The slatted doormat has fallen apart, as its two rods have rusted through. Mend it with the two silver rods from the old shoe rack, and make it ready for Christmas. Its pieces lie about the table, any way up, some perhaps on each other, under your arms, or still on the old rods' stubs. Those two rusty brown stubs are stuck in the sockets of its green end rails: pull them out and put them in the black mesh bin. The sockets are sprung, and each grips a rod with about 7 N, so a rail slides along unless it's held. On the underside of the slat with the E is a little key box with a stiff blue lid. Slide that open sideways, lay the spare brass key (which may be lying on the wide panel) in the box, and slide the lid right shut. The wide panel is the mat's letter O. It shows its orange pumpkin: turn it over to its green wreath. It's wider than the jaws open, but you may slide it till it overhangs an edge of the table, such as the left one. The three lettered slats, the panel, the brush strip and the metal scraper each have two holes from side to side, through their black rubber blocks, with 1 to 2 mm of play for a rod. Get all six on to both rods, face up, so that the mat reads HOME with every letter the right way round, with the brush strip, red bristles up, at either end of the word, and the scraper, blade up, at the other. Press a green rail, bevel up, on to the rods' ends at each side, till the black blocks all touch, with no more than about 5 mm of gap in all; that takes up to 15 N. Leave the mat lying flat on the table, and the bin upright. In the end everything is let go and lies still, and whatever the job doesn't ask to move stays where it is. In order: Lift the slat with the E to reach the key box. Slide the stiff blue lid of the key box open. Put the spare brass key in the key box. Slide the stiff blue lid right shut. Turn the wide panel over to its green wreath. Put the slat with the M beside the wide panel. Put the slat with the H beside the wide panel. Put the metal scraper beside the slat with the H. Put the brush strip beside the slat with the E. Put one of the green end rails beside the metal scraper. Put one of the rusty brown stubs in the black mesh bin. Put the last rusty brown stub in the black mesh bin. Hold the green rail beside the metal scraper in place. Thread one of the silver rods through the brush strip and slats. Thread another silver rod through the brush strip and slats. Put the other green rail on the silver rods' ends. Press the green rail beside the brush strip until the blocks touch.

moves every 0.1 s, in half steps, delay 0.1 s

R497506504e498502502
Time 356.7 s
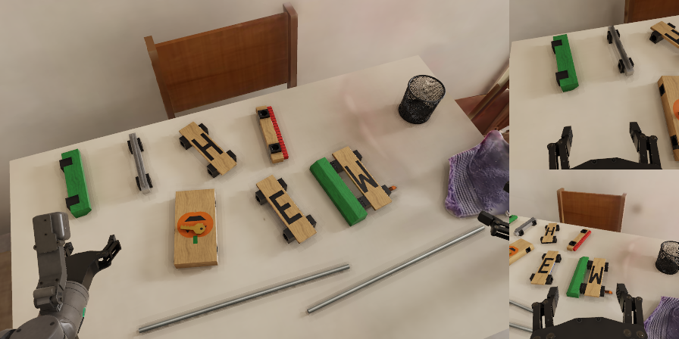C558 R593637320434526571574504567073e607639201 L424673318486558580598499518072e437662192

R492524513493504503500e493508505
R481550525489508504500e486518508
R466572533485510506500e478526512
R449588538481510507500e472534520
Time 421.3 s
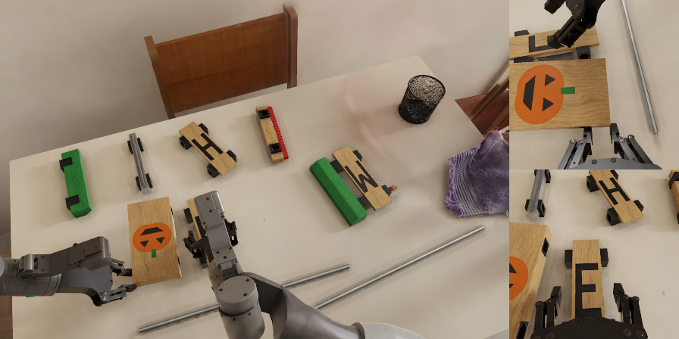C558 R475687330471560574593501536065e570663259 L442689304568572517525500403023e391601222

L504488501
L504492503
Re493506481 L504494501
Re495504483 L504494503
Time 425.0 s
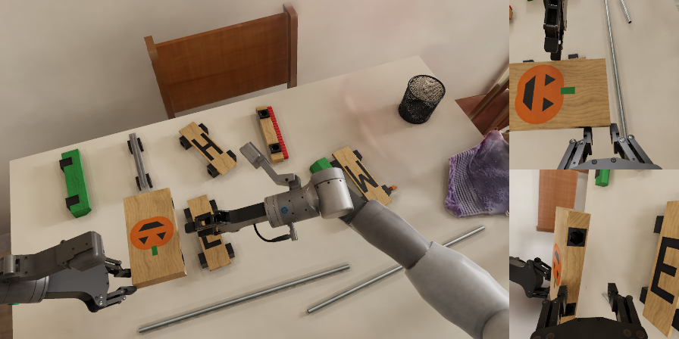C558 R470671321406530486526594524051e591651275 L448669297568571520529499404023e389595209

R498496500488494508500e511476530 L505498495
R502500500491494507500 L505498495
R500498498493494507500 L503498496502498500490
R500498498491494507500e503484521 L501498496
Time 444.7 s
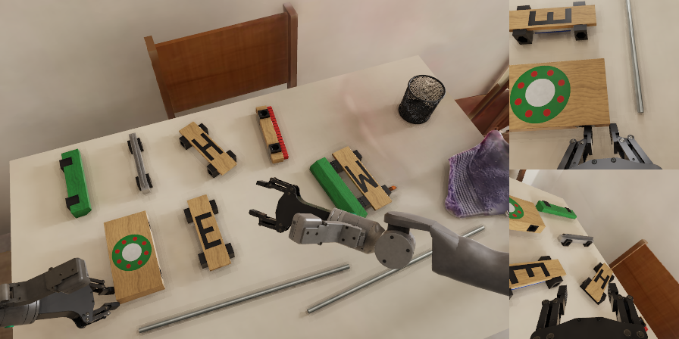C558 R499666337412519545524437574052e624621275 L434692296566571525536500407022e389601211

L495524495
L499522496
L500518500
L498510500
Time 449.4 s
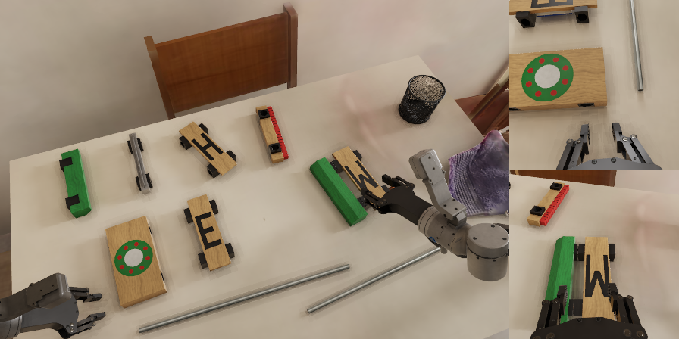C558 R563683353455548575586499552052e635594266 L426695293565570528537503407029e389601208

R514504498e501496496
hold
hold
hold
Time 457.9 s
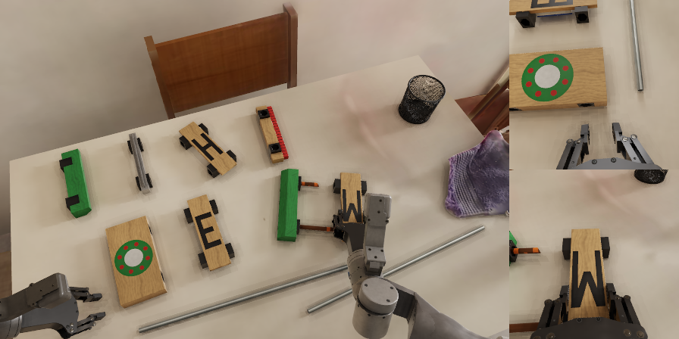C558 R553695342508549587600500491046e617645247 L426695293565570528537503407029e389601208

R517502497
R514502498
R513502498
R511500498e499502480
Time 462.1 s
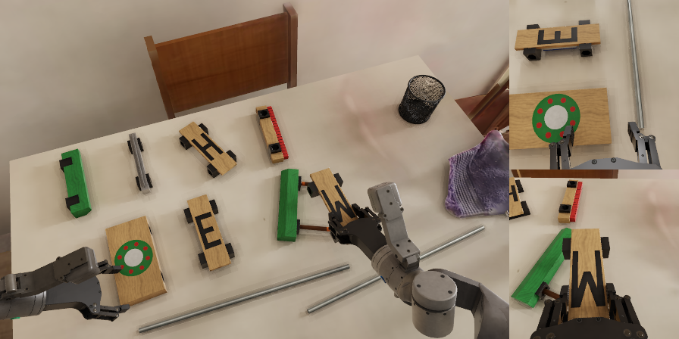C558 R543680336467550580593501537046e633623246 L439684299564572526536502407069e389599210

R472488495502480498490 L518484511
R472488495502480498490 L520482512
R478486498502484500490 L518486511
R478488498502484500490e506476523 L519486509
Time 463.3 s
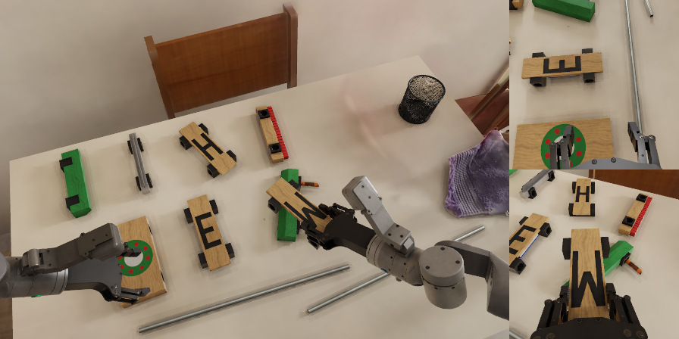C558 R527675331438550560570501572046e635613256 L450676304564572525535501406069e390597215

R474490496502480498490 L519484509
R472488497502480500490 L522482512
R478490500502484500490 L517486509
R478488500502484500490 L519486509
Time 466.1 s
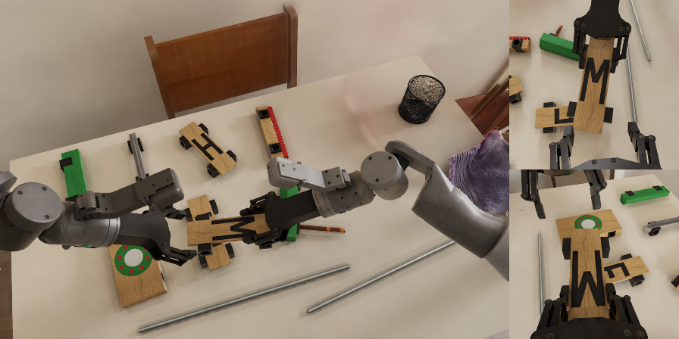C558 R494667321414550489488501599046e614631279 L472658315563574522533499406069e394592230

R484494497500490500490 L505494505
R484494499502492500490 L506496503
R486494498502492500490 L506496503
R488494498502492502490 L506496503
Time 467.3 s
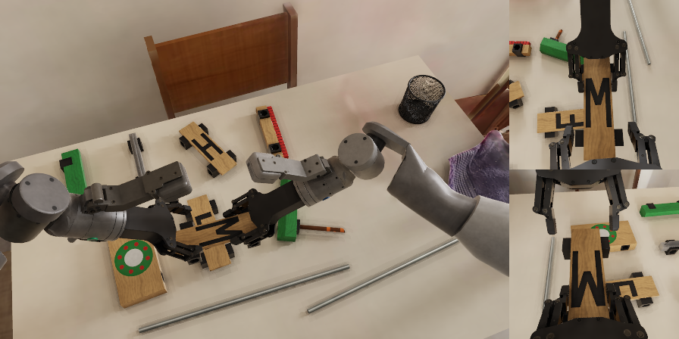C558 R488665319417550475472501596046e606632287 L474656316563575521532499405069e395591233

R488496500502494500490 L504496503
R490496500502494500490 L504496503
R494496499 L504498503
R496498501
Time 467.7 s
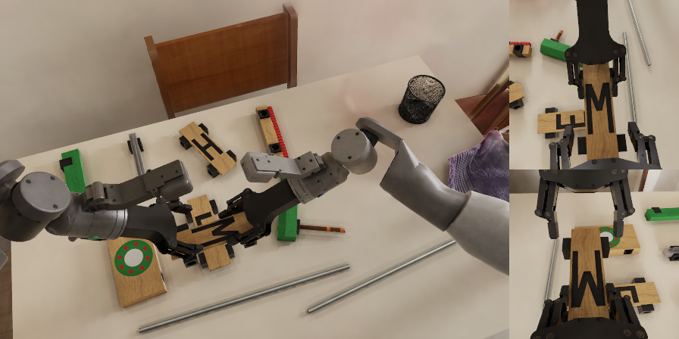C558 R486664319418550471467501594046e604632289 L475655316563575521533499405069e395591233

hold
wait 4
L508520503
L511536504
L510532500
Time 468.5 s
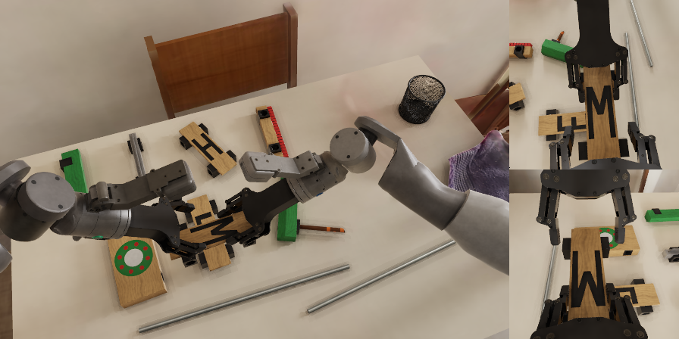C558 R485664319418550471467500594046e603632289 L476657317563575522533500406069e395591234

L508526501
L510524504
L508524501
L504518501
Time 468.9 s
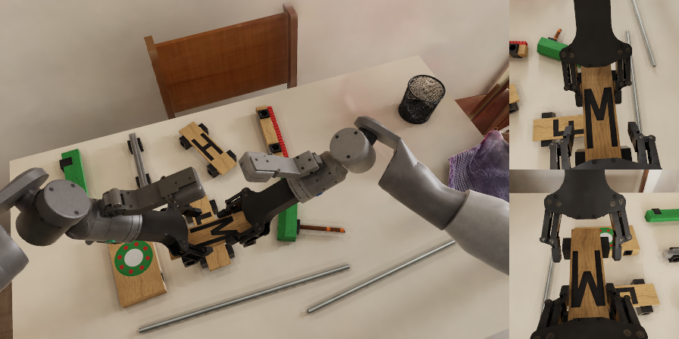C558 R485664319418550471467500594046e603632289 L478662317563575521533499406069e396593236

L504516501
L504516501
L504516501
L504516501
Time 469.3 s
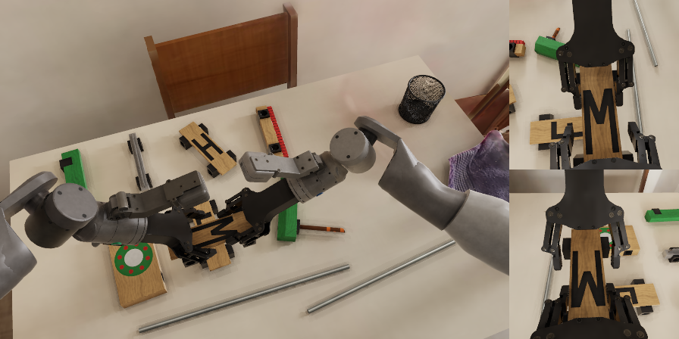C558 R485664319418550471467500594046e603632289 L479664318563575521533499406069e397594237

L504514501
L502510500
L500506500
hold
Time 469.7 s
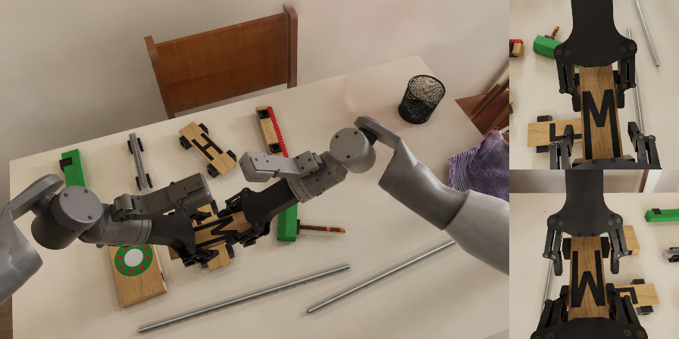C558 R485664319418550471467500594046e603632289 L480666318563575521533499406069e397595238

hold
hold
L498502500500500500460
L500500500498500500460
L500500500498500500460
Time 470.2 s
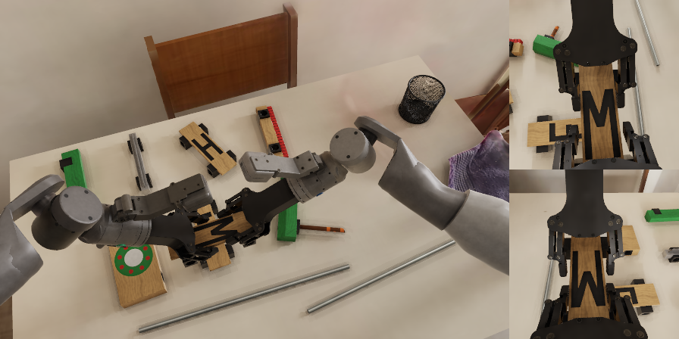C558 R485664319418550471467500594046e603632289 L480667318563575521533499405051e397595238

L500500500500500500460
L500500500500500500460
L500500500500500500460
hold
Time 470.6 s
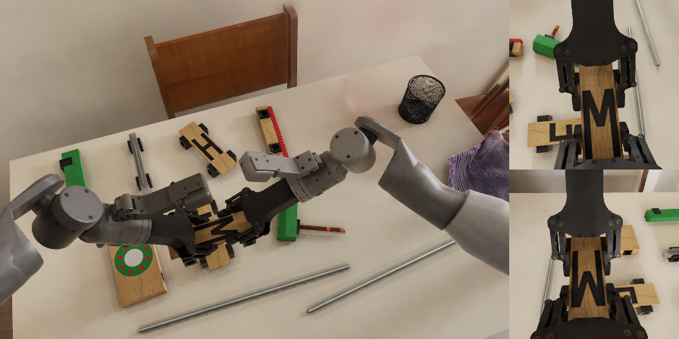C558 R485664319418550471467500594046e603632289 L480667318563575521533499405046e397595238

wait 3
R500500498500500500521
R500500498500500500521
R500500500500500500518
hold
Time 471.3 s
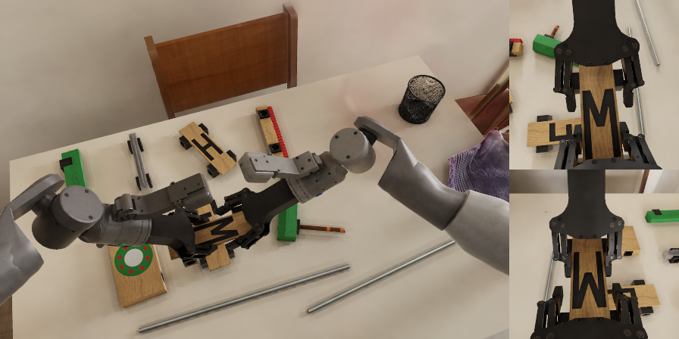C558 R485664319418550471467500594064e603632289 L480667318563575521533499405046e397595238

hold
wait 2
R508492503
R515482505
R519474507
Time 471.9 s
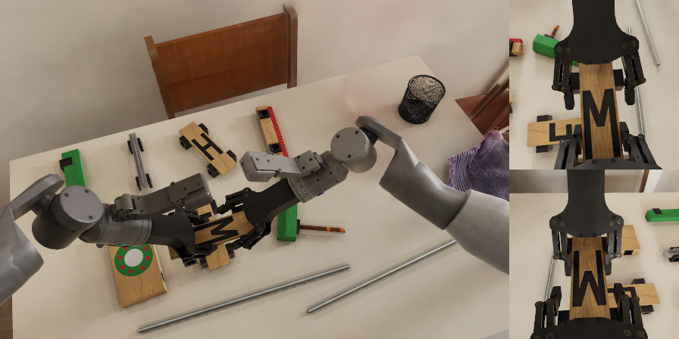C558 R486663319418550471467500594066e604631289 L480667318563575521533499405046e397595238

R515476507
R515478509500502500500
R517478509500504500500
R519476509500504500500e522472500
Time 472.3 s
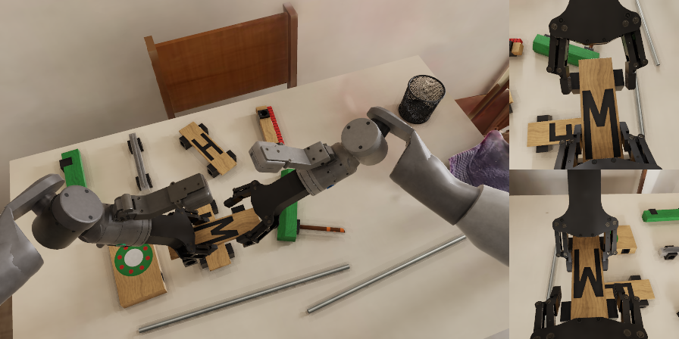C558 R490659321418550472468501595066e606629289 L480667318563575521533499405046e397595238

R519478507500504498500e524470502
R521480510503504496500
R511486504
R514494511500512498500 L494504501500488500490
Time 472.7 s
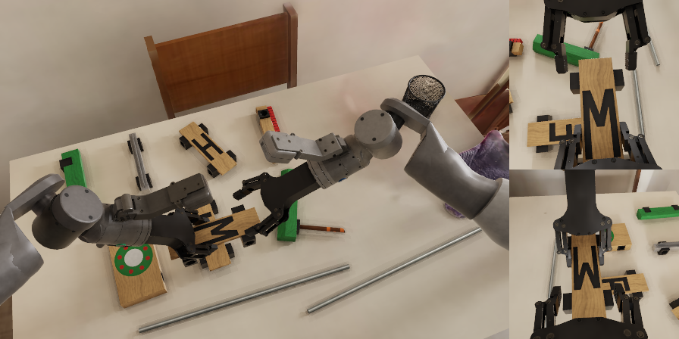C558 R493656322418551474470501595066e610625289 L480667318563575521533499405046e397595238

R520498516499520496500 L489508502500478500490
R524500516497520493500 L490510500498478500490
R522502514497522493500 L492510501498476500490
R524504516499524494500 L489510502500472500490
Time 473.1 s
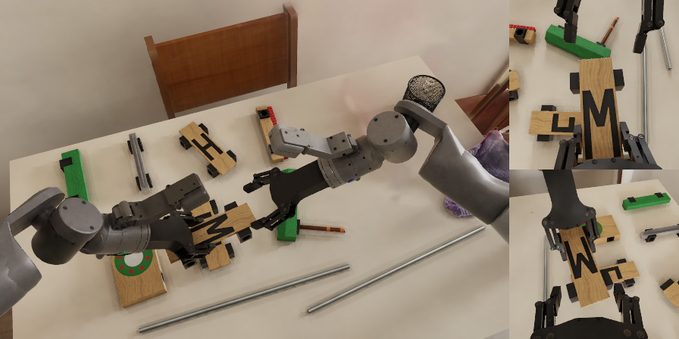C558 R497655326417554485484503599066e615623286 L478669319559575530547499412046e396597235

R520504512499520494500 L490508498500478500490
R520504512499520494500 L490508498500478500490
R522504514499522494500 L489510502500474500490
R520506512497520493500 L492510499500478500490
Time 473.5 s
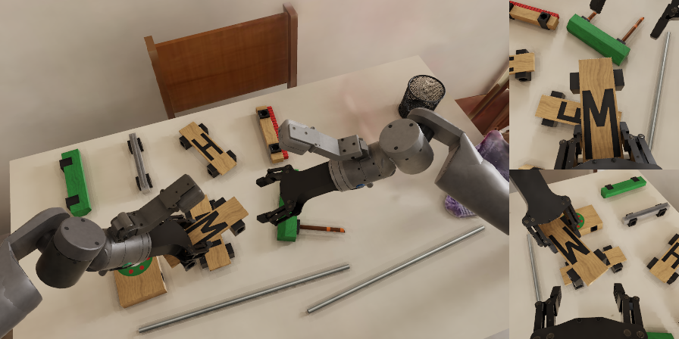C558 R502656330418557498501505600066e620621282 L475671320552575541563500422046e394600231

R520504512497520495500 L492510501500478500490
R522504514499522494500e519482485 L489510502500474498490
R520506514499520494500e516482489 L492510499498478498490
R520506512499520494500 L492510499498478500490
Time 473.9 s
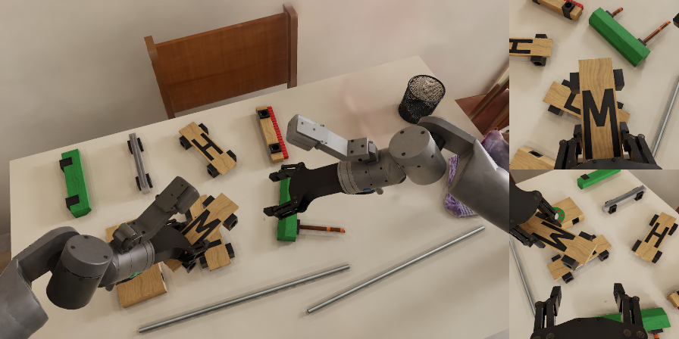C558 R506657333421561510518506598066e623618279 L472673321543575550576500435046e394603229

R522506514497524493500 L489510502500474500490
R518504511499520494500 L492510501500478500490
R518504511499520494500 L492510501500478500490
R522504514497522493500 L491510503500474500490
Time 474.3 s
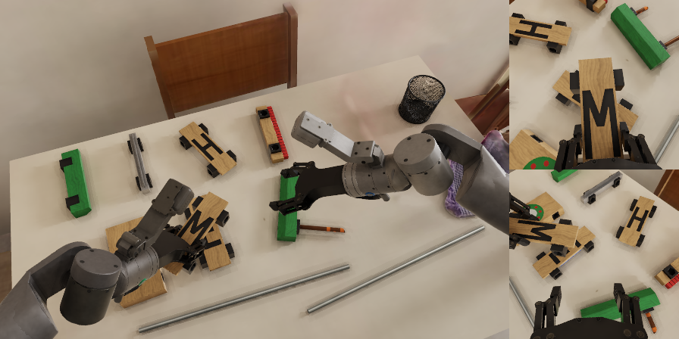C558 R510659337427564522534506594066e625617277 L469675321533575557587500450046e394606229

R518504511499518494500 L496508499500478498490
R510500504500508498500 L494510501500476498490
L487514504500468500490
L489516502500466500490
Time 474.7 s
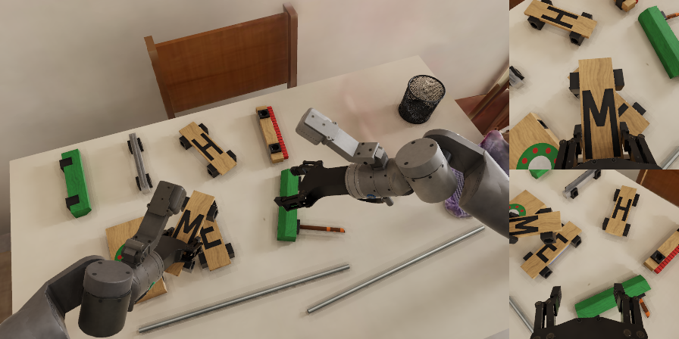C558 R513659339431567529543506590066e626617275 L467677322523575562594500466046e395608229

L491514503500466500490
L491514503500464500490
L491514503500466498490
L489518502500466498490
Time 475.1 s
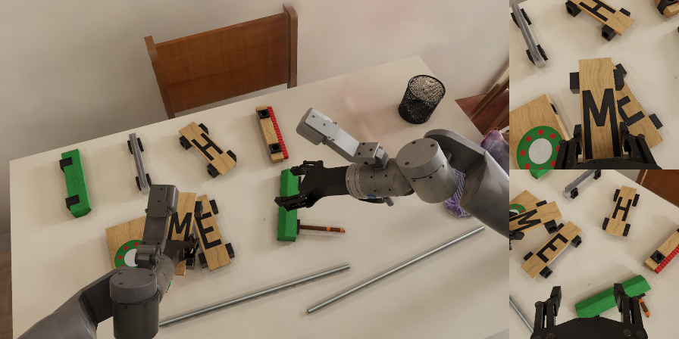C558 R513659339431567529543506590066e626617275 L463680323504575566600501493046e398614233

L485518504500464500490
L489516504498464500490
L489516504498464500490
L493520505500474500490
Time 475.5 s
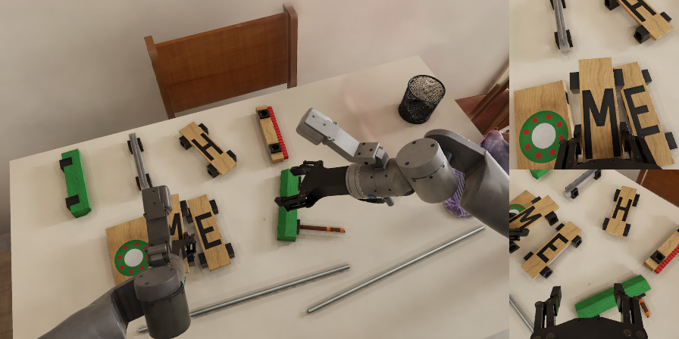C558 R513659338431567529543506590066e626617275 L459684323484575564597500524046e403619239

L498524502500486500490e514496523
L494524501500488500490e508488522
L495512503500494500490
Re501490504 L500512502
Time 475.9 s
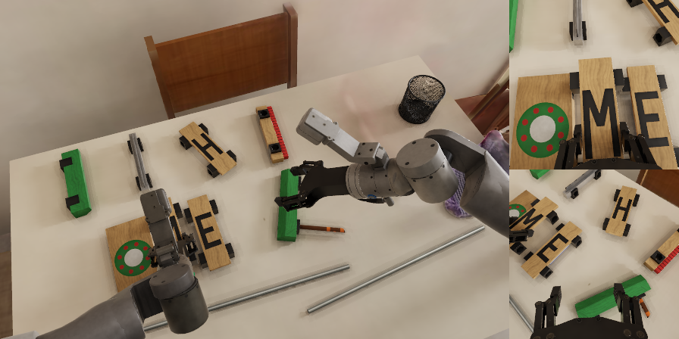C558 R513659338431567529543506590066e626617275 L458688323477575562594500535046e406620244

Re501490504 L500514502
L502516502e504486513
L502514500e503482517
L499510504
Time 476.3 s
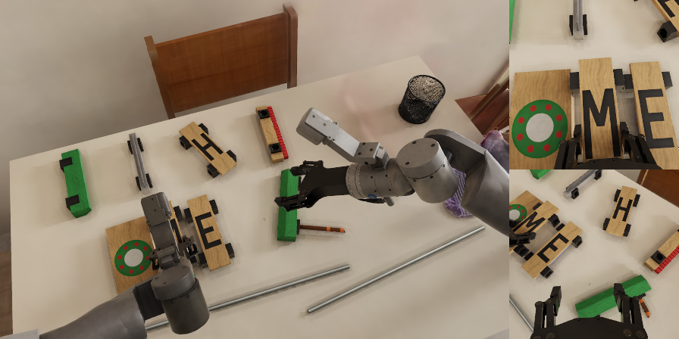C558 R513659338431567529543506590066e626616275 L457691323477575561593500536046e407620245

L500512502
L502510502
L504510501e506488513
L504510503e506484515
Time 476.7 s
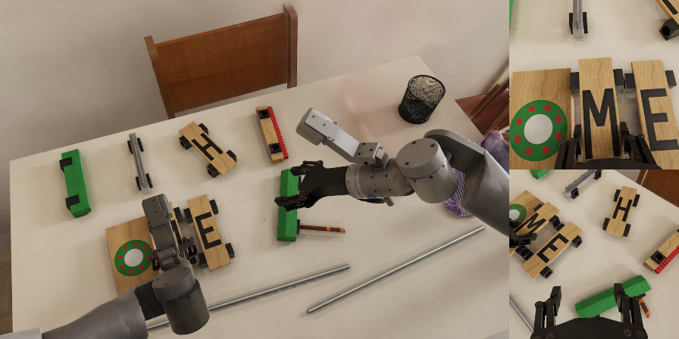C558 R513659338431567529543506590066e626616276 L457693323477575561593500536046e407619246

L499506504
L500508502
L502508502
L502506502e506486513
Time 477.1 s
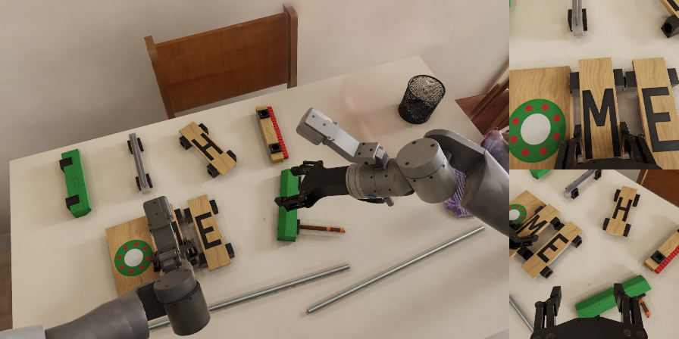C558 R513659338431567529543506590066e626616276 L457695323476575561593500536046e408617247

L502506502e506482515
L499504504
L502508502
L502508500
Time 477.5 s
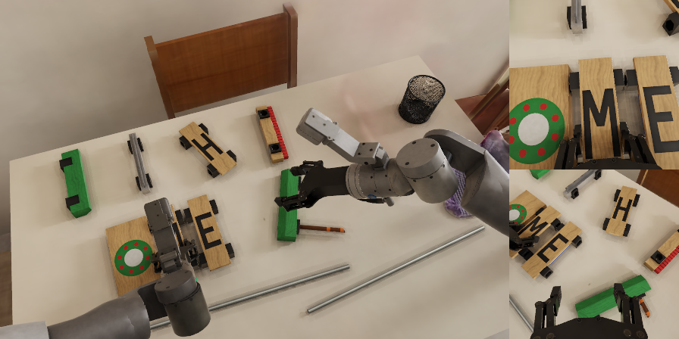C558 R513659338431567529543506590066e626616276 L457696323476575562593500536046e408615249

L502510500e508488514
L502508502e507484515
hold
hold
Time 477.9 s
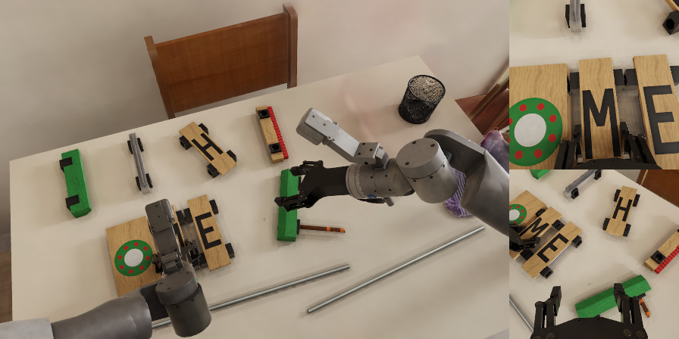C558 R513659338431567529543506590066e626616276 L458697324477575562593500536046e409614251

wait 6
L501502496
L501502492
L501502494
L501502494
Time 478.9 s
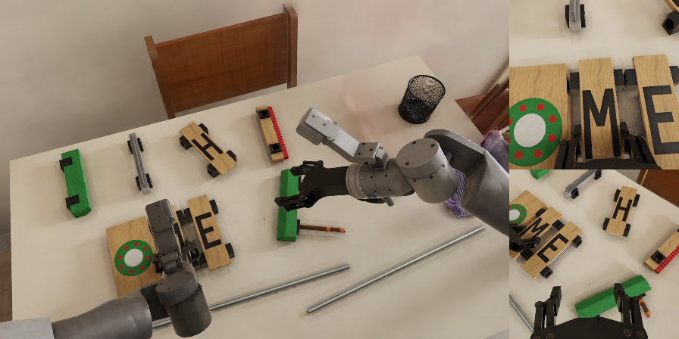C558 R513659338431567529543506590066e626616276 L458697324477575562593500536046e409613251

L501502496
L501502496
L501502496
L501502496
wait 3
L499500496
L501500496
hold
hold
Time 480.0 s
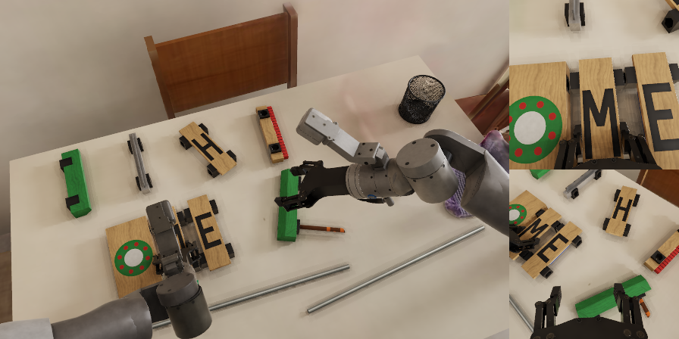C558 R513659338431567529543506590066e626616276 L458697323477575562594500535046e409613251

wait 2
L498500498500500500514
L498500500500500500509
L500500500500500500507
L501498504
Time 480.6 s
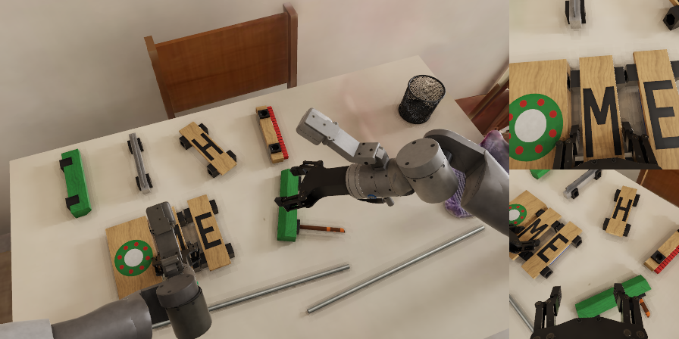C558 R513659338431567529543506590066e626616276 L458698322477575562594500535054e409613250

L499498504
hold
L505476493
L509452481
L512440478
L512442480e493452507
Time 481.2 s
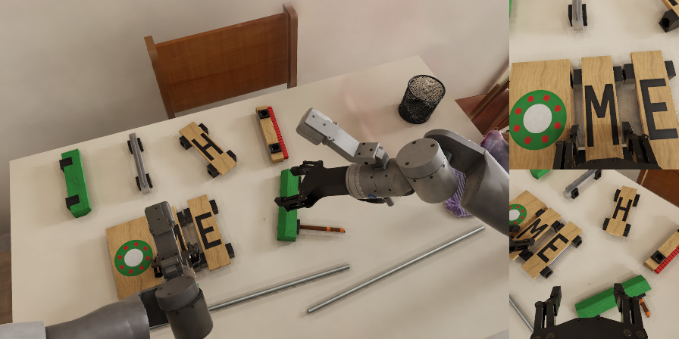C558 R513659338431567529543506590066e626616276 L459692320476575561593500536054e408611250

L508466489e498462510
L502484500
hold
hold
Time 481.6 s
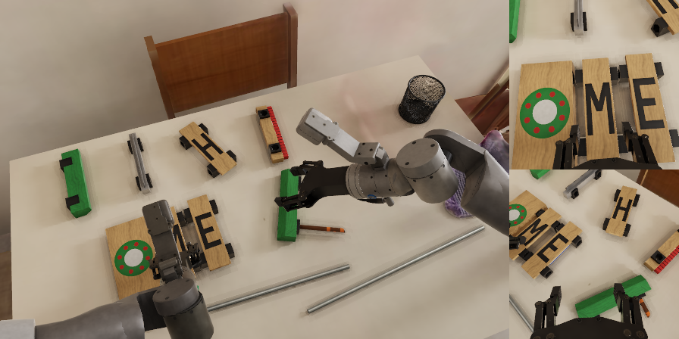C558 R513659338431567529543506590066e626616276 L460687318477575562593500536054e407606251

hold
R496504510500504500500e493508505
R488512532497510504500e481520515
R474526558493516507500e464536530
R459538582492522509500e444546543
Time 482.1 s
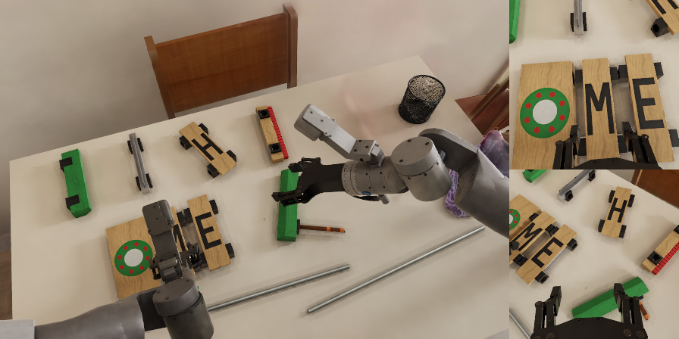C558 R512660341432566531546507588066e625618277 L460687318477575562594500535054e407606251

R444550592491526507500e426550554
R428562589490526500500e408544563
R415564581492522497500e393532569
R407558571495518491500e387518568
